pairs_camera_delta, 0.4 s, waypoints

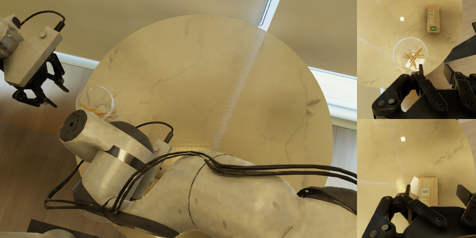R -75 167 974, 36 46 81, -52 82 -23, 87. L -297 -56 918, 38 51 77, -52 81 -28, 44. Camera 1099, 0 -32 -95

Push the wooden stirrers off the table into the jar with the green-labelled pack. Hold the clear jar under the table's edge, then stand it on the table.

done
